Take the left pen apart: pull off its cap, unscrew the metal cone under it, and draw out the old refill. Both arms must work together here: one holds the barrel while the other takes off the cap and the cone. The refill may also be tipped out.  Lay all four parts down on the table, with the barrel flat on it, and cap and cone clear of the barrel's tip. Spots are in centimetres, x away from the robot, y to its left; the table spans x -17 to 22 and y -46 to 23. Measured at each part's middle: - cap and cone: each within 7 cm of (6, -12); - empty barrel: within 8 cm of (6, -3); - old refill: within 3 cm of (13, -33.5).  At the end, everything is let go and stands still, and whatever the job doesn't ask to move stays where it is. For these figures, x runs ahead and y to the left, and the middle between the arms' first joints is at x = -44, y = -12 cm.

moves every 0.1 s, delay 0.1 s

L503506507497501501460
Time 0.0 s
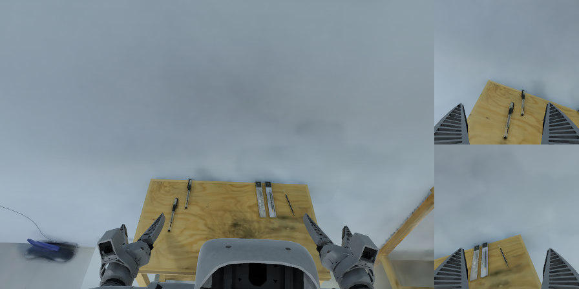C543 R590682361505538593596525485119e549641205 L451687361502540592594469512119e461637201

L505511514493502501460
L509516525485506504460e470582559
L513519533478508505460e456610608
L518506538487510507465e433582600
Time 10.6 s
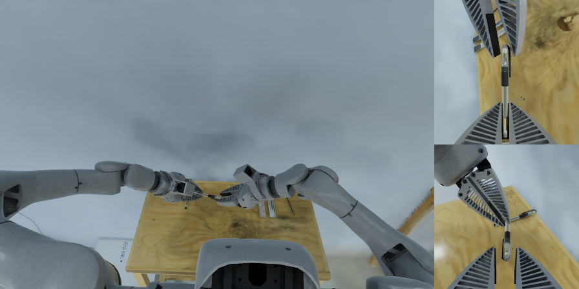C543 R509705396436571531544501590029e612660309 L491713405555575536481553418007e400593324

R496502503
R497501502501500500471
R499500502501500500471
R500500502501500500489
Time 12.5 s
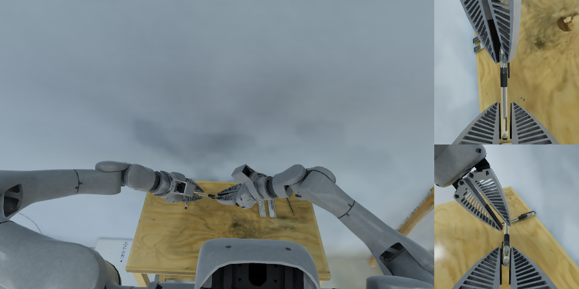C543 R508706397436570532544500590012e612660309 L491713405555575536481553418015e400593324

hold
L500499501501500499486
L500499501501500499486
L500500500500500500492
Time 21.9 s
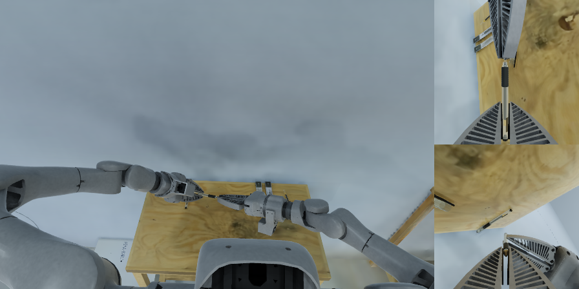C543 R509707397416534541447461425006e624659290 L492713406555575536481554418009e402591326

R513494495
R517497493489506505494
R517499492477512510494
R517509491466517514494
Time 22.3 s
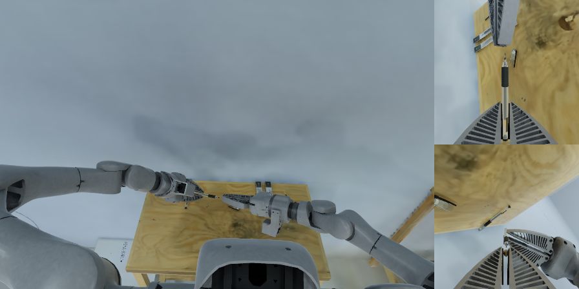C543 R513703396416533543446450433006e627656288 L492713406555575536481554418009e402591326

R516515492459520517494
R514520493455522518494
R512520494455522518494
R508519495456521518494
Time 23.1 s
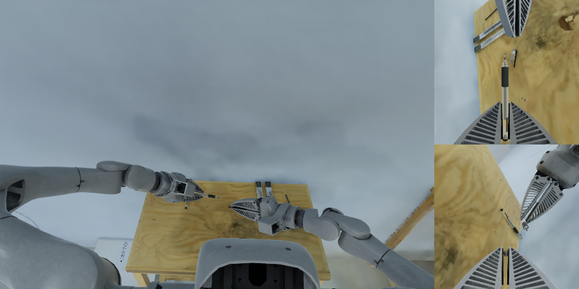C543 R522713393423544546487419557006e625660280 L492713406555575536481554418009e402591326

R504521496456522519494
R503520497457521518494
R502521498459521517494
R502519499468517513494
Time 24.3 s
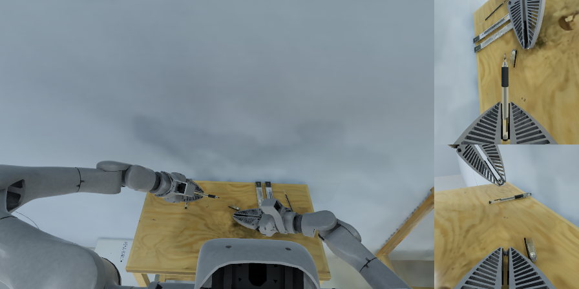C543 R524728392423550539545500589006e614669278 L492713406555575536481554418009e402591326

R499502498
R499502498
R499502498
R499501499
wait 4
R500500500500500500514 L500500500500500500508
R500500500500500500513
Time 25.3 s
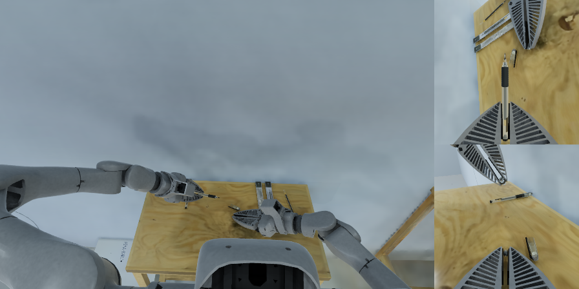C543 R524729391423551538544500590007e614670278 L492713406555575536481554418009e402591326

R500500500500500500511
hold
hold
hold
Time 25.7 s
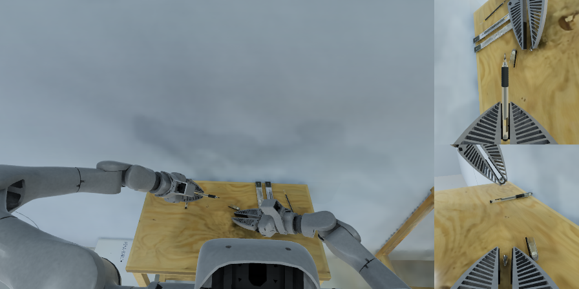C543 R524729391423551538544500590017e614669278 L492713406555575536481554418009e402591326

R500491500
R499481500
R495463502497500494500
R491452502494501488500
R482446509495501485500
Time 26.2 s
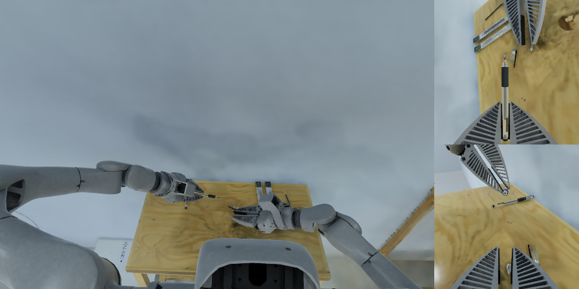C543 R522721390426557536544502590017e615668282 L492713406555575536481554418009e402591326

R474451513495500484500
R470464516497500490500
R472473520500500496500
R479489513
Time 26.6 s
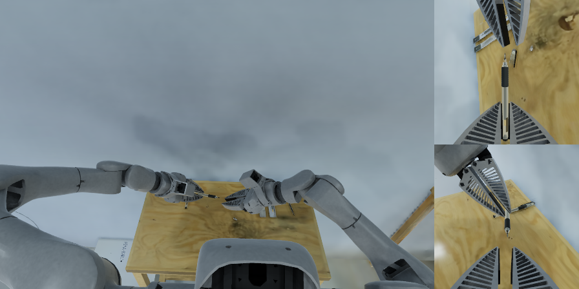C543 R513707394437572531545501589017e610665303 L492713406555575536481554418009e402591326

R486494511
R492499507 Le503495503
R494500505 Le503495503
R498499504 L501496503
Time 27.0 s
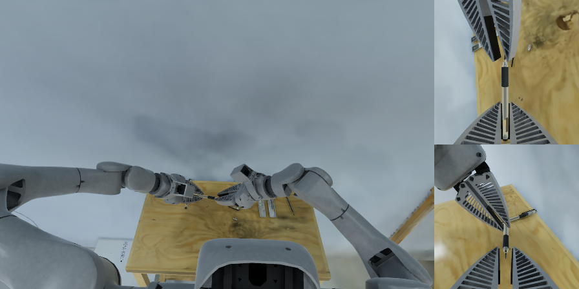C543 R507706397438572531545501589017e605665309 L491714405555575536481553418009e402591327

R500498503
R501499502
R501499502
R501499502
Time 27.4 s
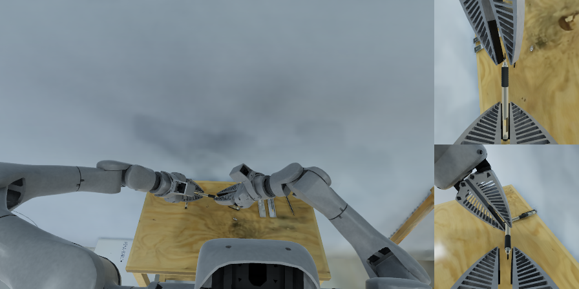C543 R507706397438572531545501589017e604665309 L492713406555575536481554418009e403590327

R501499502
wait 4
R500501501
R500501501500500500495
R499500500501500500495
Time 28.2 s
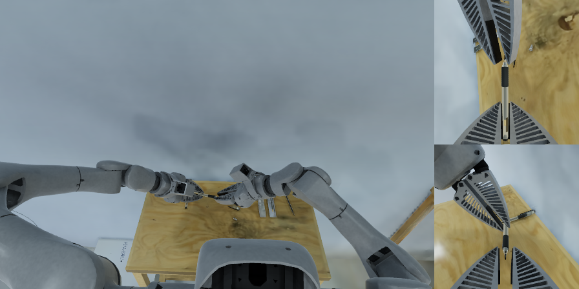C543 R507706398438572531545500589017e604665309 L492713406555575536481554418009e403590327

R499500499500500500493
R499501498500500501494
R499501498500500501495
hold
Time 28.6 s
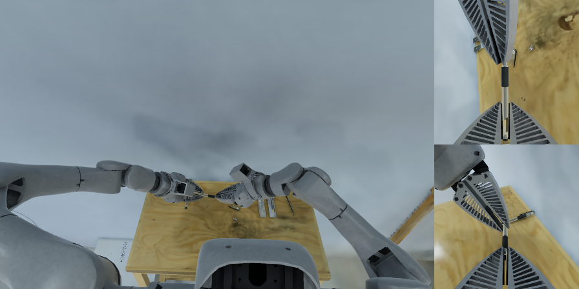C543 R507706398438571532545500589002e604665309 L492713406555575536481554418009e403590327

hold
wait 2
R502499499
R504499498
R506498497e509494501
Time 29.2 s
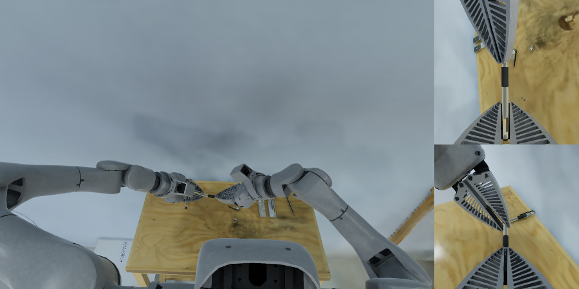C543 R507706398437571532545500589001e605665308 L492713406555575536481554418009e403590327

R508497495e512493500
R513494495
R515493493
R517493490
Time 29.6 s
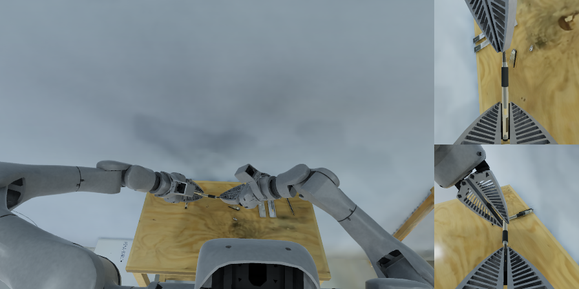C543 R511704396437571532545500589001e610663307 L492713406555575536481554418009e403590327

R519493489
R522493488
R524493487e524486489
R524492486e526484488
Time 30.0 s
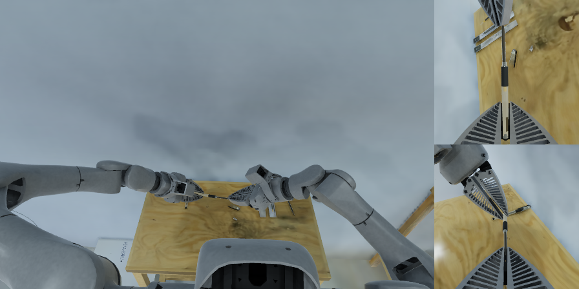C543 R519700392437571532545500589001e616661302 L492713406555575536481554418009e403590327

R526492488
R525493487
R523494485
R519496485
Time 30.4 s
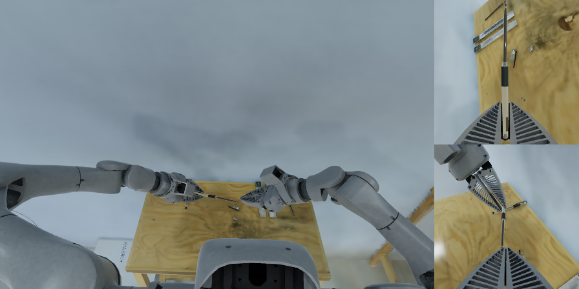C543 R530695388438571533546499589000e625655296 L492713406555575536481554418009e403590327

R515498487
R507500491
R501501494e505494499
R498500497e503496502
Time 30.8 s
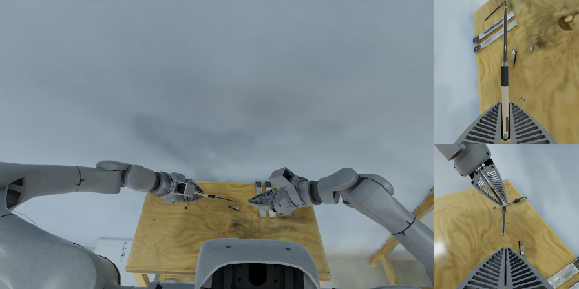C543 R535694384438571532546499589000e629652291 L492713406555575536481554418009e403590327

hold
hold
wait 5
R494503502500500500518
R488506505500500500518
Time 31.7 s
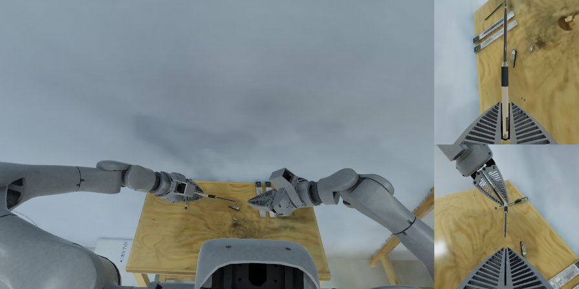C543 R534694384437571532545500589003e630651292 L492713406555575536481554418009e403590327

R481508512501501501512
R477509516502502501500
R479507514
R483504513
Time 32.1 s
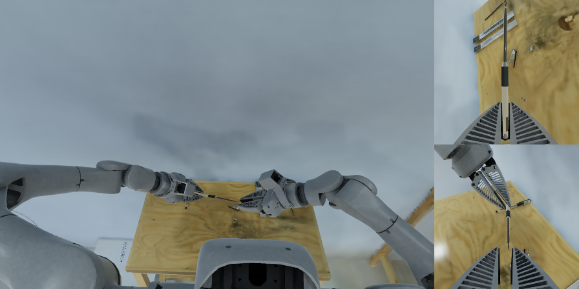C543 R526699387437570532546501589017e625656296 L492713406555575536481554418009e403590327

R489503511
R492502509
R496502507e499498505
R497501505e502496504
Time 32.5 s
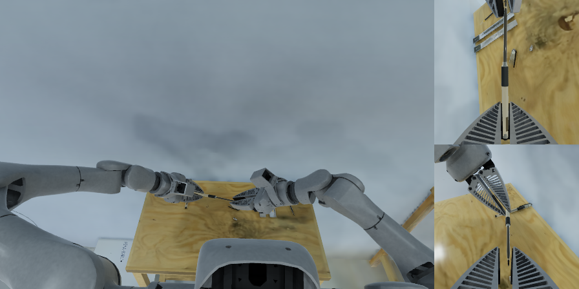C543 R521701390436570533546500589017e621658299 L492713406555575536481554418009e403590327

R500499504
R501499503
hold
hold
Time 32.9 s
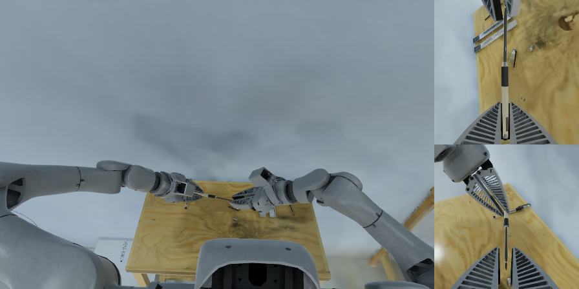C543 R520700391437570533546500589017e621658300 L492713406555575536481554418009e403590327

hold
R501500500500501500495
R500500500500500500495
R500501499500500500493
R500501500500500500494
R501500501500500500495
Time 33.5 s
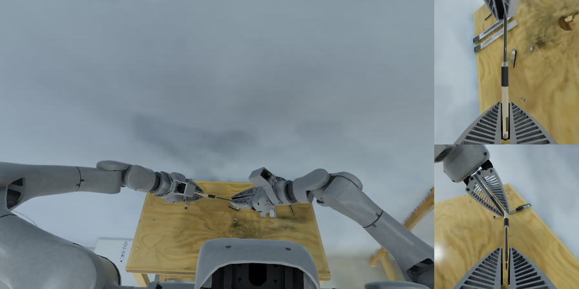C543 R520700391437570533546500589006e621657300 L492713406555575536481554418009e403590327

hold
hold
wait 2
R502499500
R504499499
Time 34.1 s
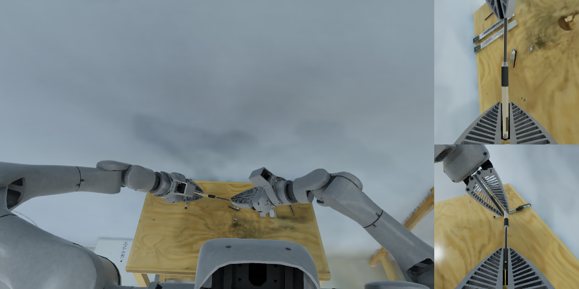C543 R520701391437570533546500589003e621657300 L492713406555575536481554418009e403590327

R506498497
R507497495
R509496493
R510496492
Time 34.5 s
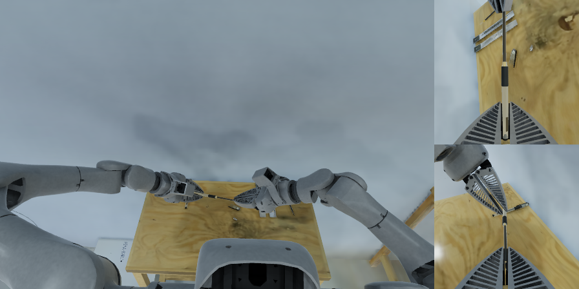C543 R523699390437570534547499589003e623656299 L492713406555575536481554418009e403590327

R510496491
R511496490
R511496490e514488489
R511497489e514487488
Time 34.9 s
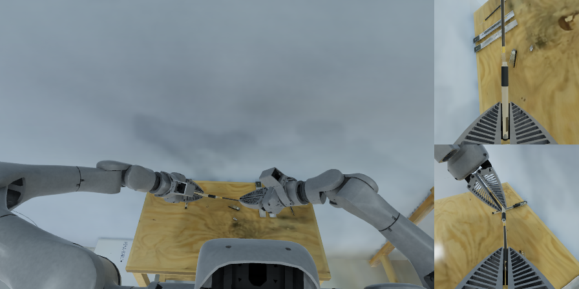C543 R528697388437570534547499589003e627653295 L492713406555575536481554418009e403590327

R511497492
R509499491
R504500493
R500501495
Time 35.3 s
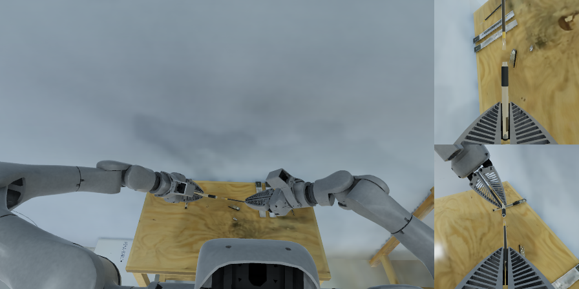C543 R533696386437570534547499588003e631649292 L492713406555575536481554418009e403590327

R497500496
R497499497
R498499497
R499500498
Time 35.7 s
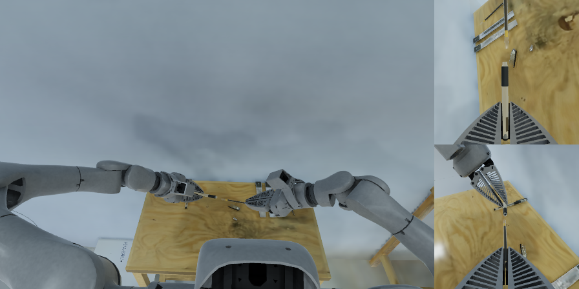C543 R532696385437570533546499589003e631649291 L492713406555575536481554418009e403590327

hold
hold
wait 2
R509500501501503501500 L500500496498498502500
R518500502502506501500 L499500492496496503500
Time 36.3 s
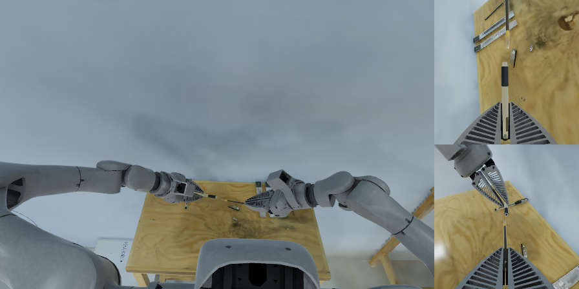C543 R533695385437570534547499588003e632649289 L491714406555575536481553418009e403589327

R532509503503515502500 L500500487491493506500
R541515505504522504500 L499502484488490509500
R541528500503527506500 L500504486486488512500
R536531500503529507500e470537430 L499509485483486514500
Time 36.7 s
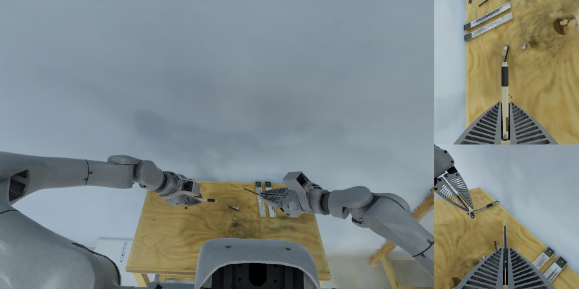C543 R547694391445563555567494574003e632651274 L490715400542585531488539409009e407585330

R534529507505531507500e458540436 L500513487482486515500
R533525512507532508500 L499517488482486515500
R530529514507531508500 L498520490483487514500
R530532516507530507500 L499521492484488513500
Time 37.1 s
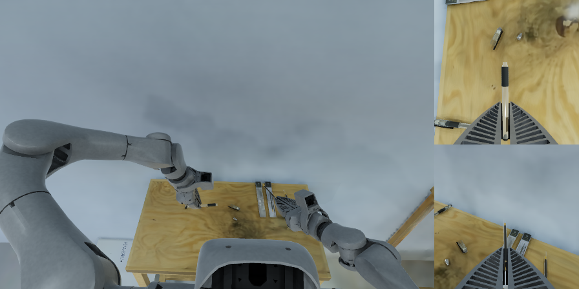C543 R562705396470553580593495538003e617664251 L489719395519597515503514401009e424581343

R528538517506524505500 L500520495488491510500
R523541516505518504500 L502518496492494507500e532518516
R516535512503510502500 L502516496496497504500e516516509
R509527508501504501500 L501516496
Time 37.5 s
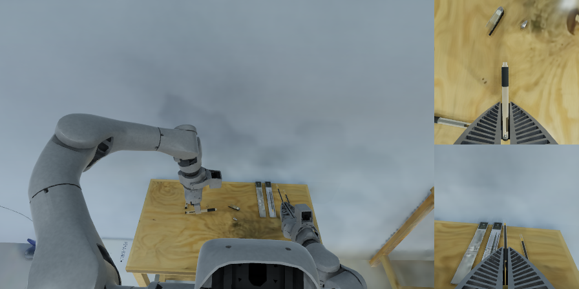C543 R572720401493545589600500508003e601671243 L489726394505600502514501401009e439585351

R504518505 L500512498
R501513503 L501508500
R499508503 L502506501
R499506502 L502505501
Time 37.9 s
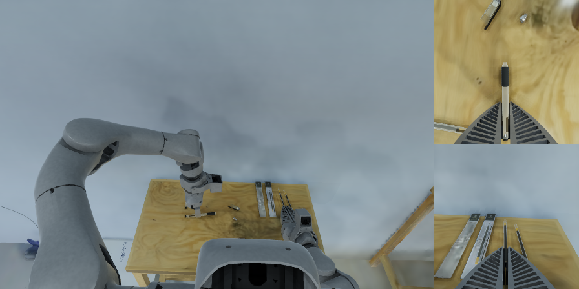C543 R574728402495545589600500506003e598673244 L488730393504600501515500401009e441588352

R499502502 L501503501
R498500502 L501502501
R498499502
R498499501
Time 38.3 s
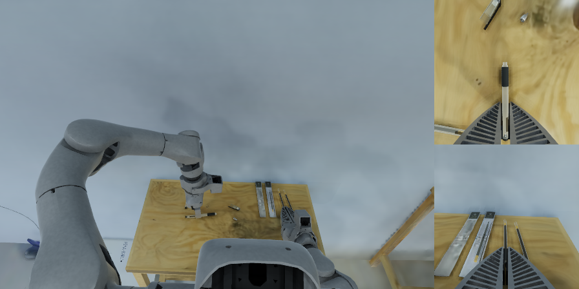C543 R574729402495545589600501506003e598673244 L489731393504600501514500401009e441589352

hold
hold
hold
hold
hold
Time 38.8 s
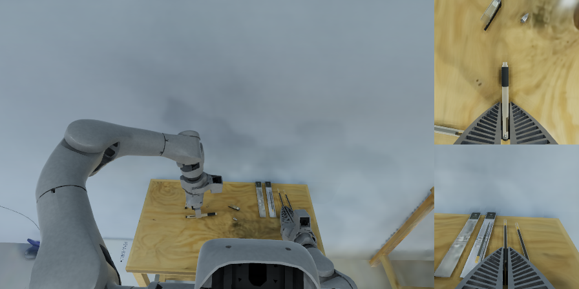C543 R574729403495545589600500506003e598673244 L489731393504600501514500401009e441589352

hold
R500500501500500500516 L500500500500500500518
R500500500500500500516 L500500499500500500518
R500500500500500500511 L500500499500500500510
hold
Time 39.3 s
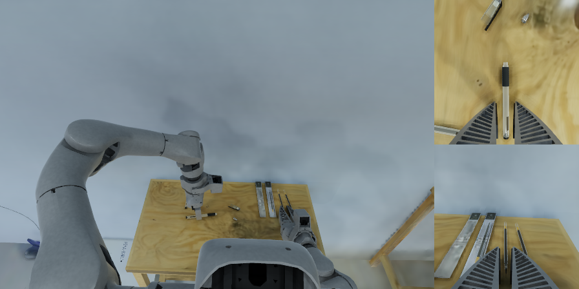C543 R574729403495545589600500506016e598673245 L489731393504600501514501401025e441589352

hold
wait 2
R500493499 L499492500
R500485498 L499484499
R502470491 L495468497
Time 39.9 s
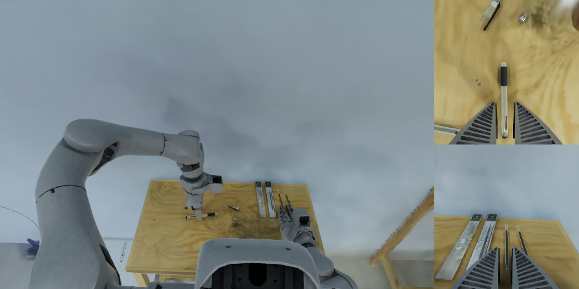C543 R573726403494544590600500506017e598673244 L489730392504600501514500401025e440587352

R501460484 L492456495
R499462478 L488455494
R499469474 L485460492
R499480477 L486471492
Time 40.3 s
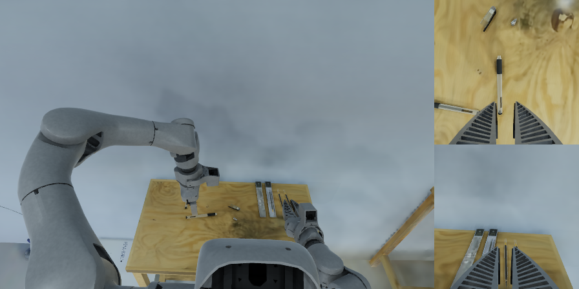C543 R574711398495544590600500506017e601670239 L485715389504600501514500401025e435578348

R498488480 L488480493
R499495488 L493489496
R500500494 L497495499
R501502498
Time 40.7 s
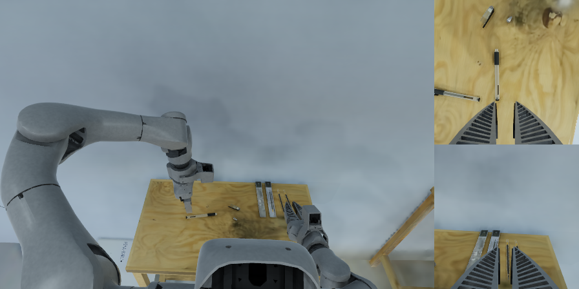C543 R573706392494544590600500506017e602666234 L481709387504600501514501401025e429573344

hold
hold
hold
hold
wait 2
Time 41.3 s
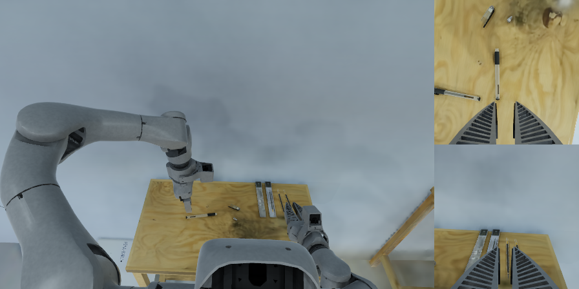C543 R573706392494544589600500506017e603666234 L481708387504600501514501401025e429573344

hold
hold
hold
hold
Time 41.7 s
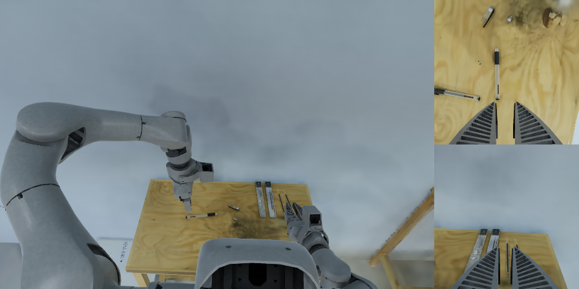C543 R574706392495545589600500506017e603666234 L481708387504600501514501401025e429573344

hold
hold
hold
hold
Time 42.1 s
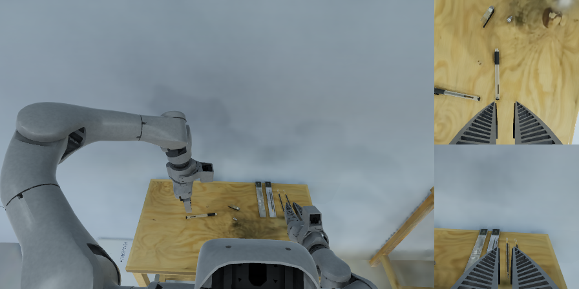C543 R574706392495545589600500506017e603666234 L481708387504600501514501401025e429573344

hold
hold
hold
hold
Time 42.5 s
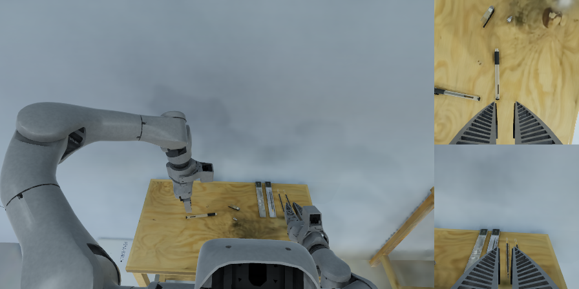C543 R574706392495545589600500506017e603666234 L481708387504600501514501401025e429573344

done
